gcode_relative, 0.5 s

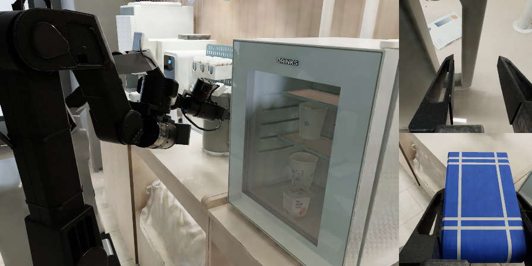R 255 -80 246, 58 72 -37, 78 -63 0, 52. L 585 189 180, 93 10 -35, 11 -99 0, 36. Camera -4 -720 494, 43 84 -33, 89 -45 1

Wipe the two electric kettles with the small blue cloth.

T1 G91 G1 X0.0 Y0.0 Z0.0 A0.0 B0.0 C0.0 S10.8
T2 G91 G1 X4.5 Y0.2 Z-1.0
